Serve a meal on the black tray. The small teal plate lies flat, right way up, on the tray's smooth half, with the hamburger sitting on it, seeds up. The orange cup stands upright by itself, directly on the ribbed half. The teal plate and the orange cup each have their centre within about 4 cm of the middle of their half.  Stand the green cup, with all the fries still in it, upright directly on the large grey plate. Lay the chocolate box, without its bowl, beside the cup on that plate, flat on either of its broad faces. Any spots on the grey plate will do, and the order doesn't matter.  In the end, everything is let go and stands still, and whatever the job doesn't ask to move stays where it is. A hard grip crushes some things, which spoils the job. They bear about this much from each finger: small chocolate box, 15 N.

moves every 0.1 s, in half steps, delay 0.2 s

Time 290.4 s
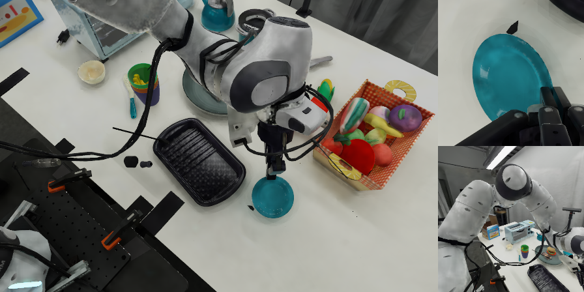C562 R533659313502592460498540592006e442524312

R500490494
R501490496
R504492499
R506494502
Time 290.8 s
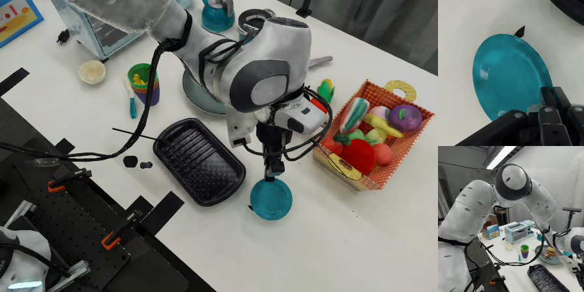C562 R532658312501591458497542591006e442524312

R505498504
R505500504
R503502503
R501504502
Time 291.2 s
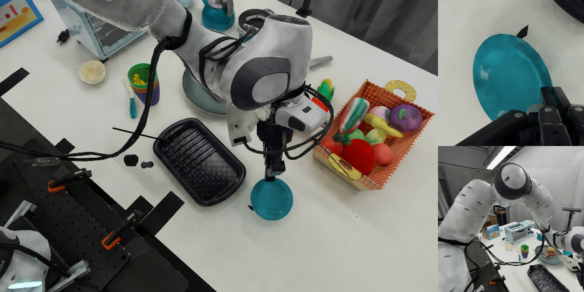C562 R532657312501591458497542590006e441524312

R502504501
R502504501
R502504501
R502504501
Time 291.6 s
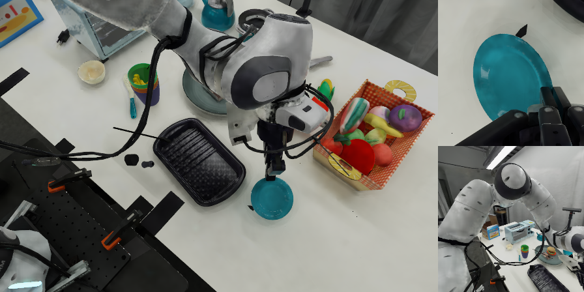C562 R532657312501590457498543590006e441524312

R502504501
R502504501
R502504501
R502504501
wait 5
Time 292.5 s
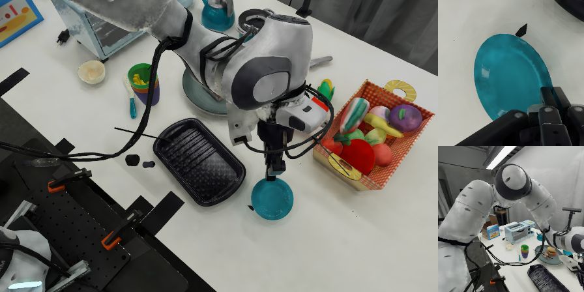C562 R533658312501590457498543590006e441524312

R491482504502496501495
R481466507502492501495
R446458525501478498495
R407454537501468498495
R371464548501454498495
R351474553501446496495
R343486551499440496495
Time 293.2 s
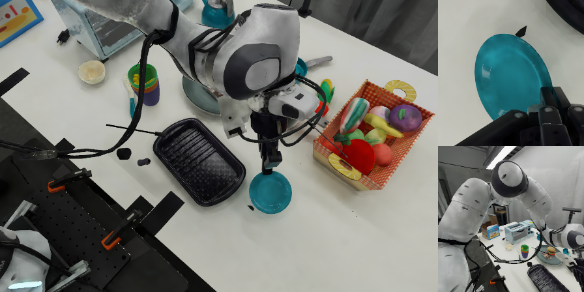C562 R526653317508589454486546587006e435519312

R342492546499436496495
R343502543499440498495
R346510541498444499495
R367532530499454502495
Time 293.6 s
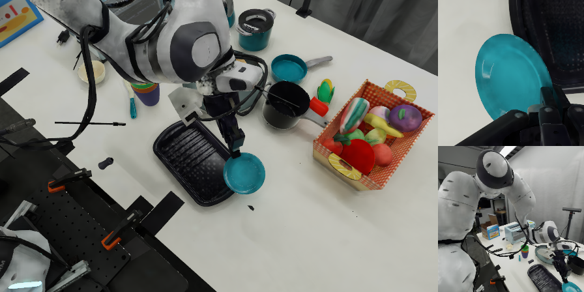C562 R507652326526585454462553576005e423512311

R390552522499464502495
R431564504503478505495
R460570493503486505495
R482564489505492504495
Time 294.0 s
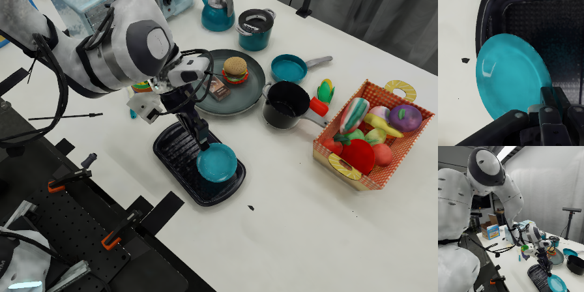C562 R491657331536583456448556564005e416510312

R492556490505496504495
R494544492505498504495
R497532495505498504495
R498522499507498504495
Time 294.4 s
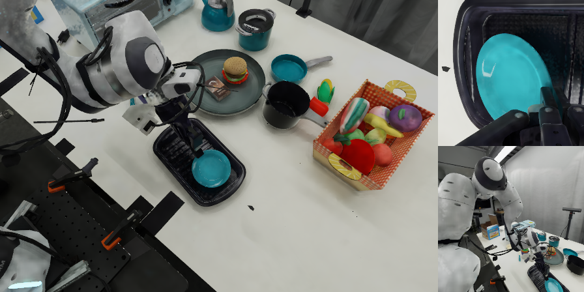C562 R490665329536582457446557562005e416513316

R497514503508498502495
R497510503508498502495
R497508503508498502495
R497508503507498504495
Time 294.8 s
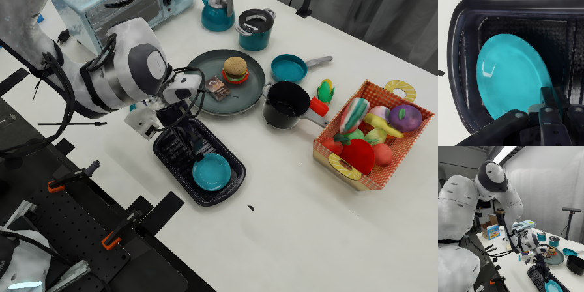C562 R490666329536582457446557562005e417515318

R497508503505498504495
R496506499
R495506496
R493504496
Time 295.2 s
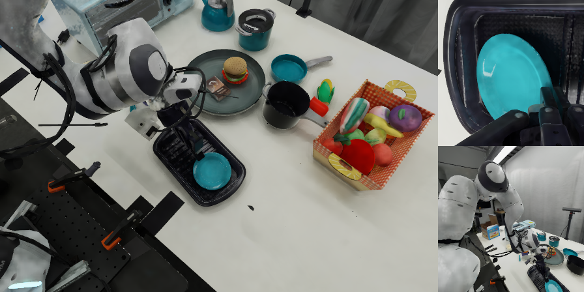C562 R490667330536583458446555563005e417515318

R493502496
R493502496
R493502496501500502523
R493502496501500502523
R495500496501500502521
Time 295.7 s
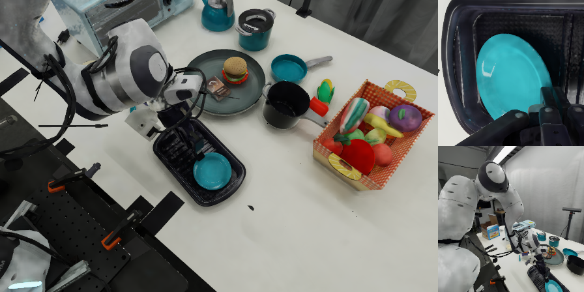C562 R490667330536584459445555563006e417515318

R499496498500500500511
R495478509
R488462520
R488442542
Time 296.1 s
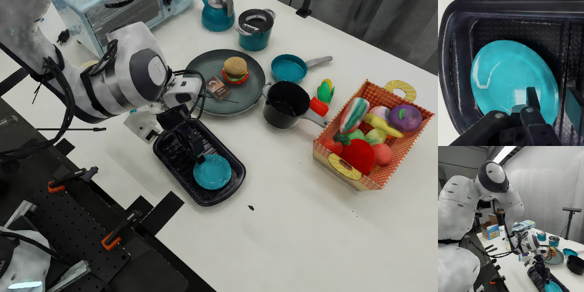C562 R489668329535584459445554564028e417514317

R487426563
R503424596502500507540
R520430624507500512540
R541446640513498520540
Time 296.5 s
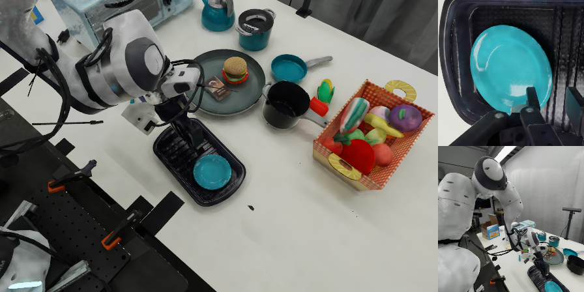C562 R489661337536585462444552564031e417512314

R558460644518496526540
R567474644521494530537
R570486645524492533527
R569496651524490535517
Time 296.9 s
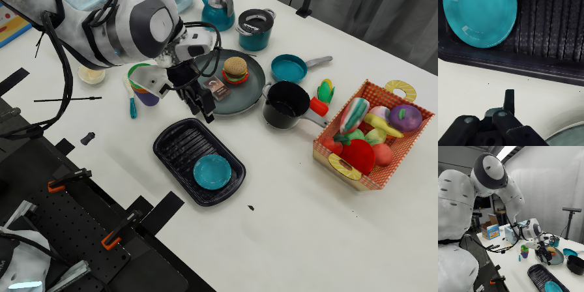C562 R495653358527593474437537568071e420512313

R565504657525490536508
R562508660524490535500
R557510663522490533500
R548514646517492528500
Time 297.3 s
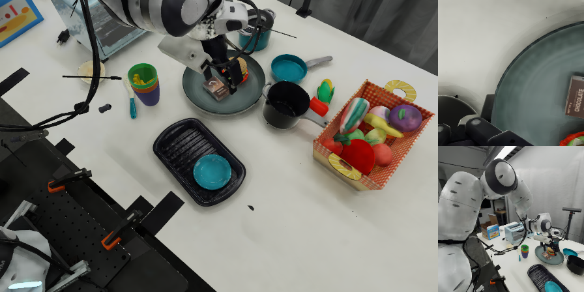C562 R507649378513599491429516568088e430518314

R539516631512494524500
R523518606507496519500
R513518589504498516500
R502518563501498513500
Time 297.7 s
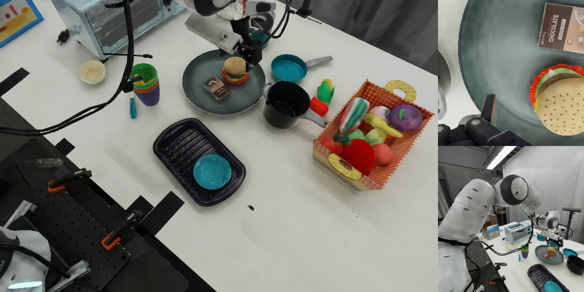C562 R516648394505600500425504567088e438527318

R492516544499498510500
R485516531499500510500
R479514523499500510500
R478512519497500510500
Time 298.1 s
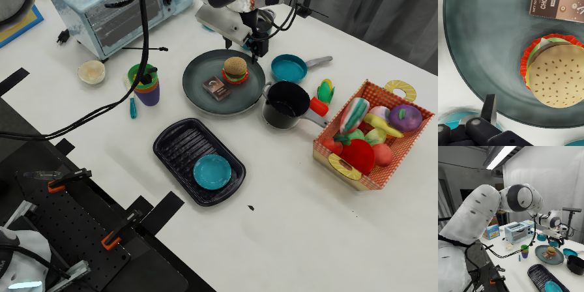C562 R519649400504600501425502566088e441532320

R476510518497500510500
R481510516498500508500
R489508511
R495506505
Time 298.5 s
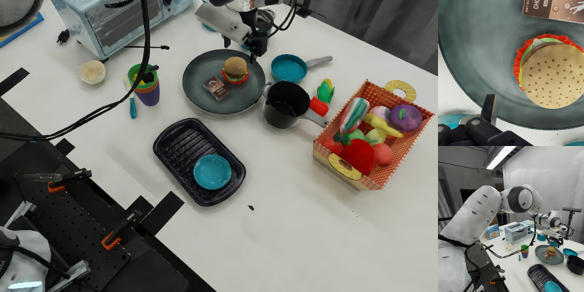C562 R516650401501600501425500566088e442534321

R499502502
hold
hold
hold
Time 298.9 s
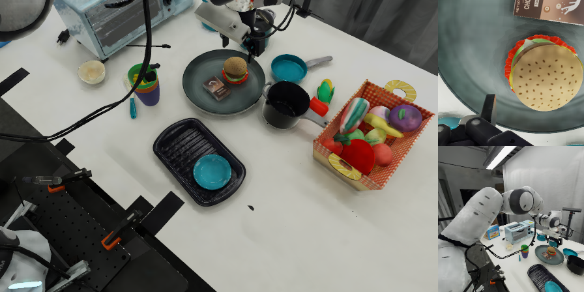C562 R516651402500600501425499566088e442535322

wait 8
R499498496
R499498496
R499498496
hold
hold
hold
R494518498
R490540497
R490564499
R495584505
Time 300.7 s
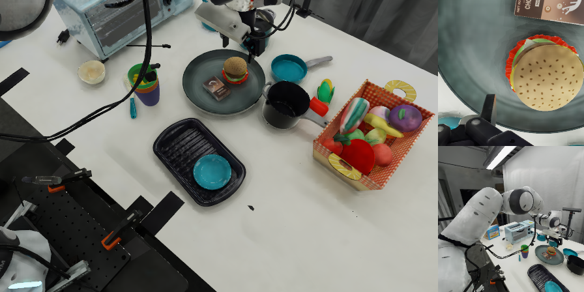C562 R515652402499600500425500566088e442536322

R503584511
R507576514
R510558515
R512542518
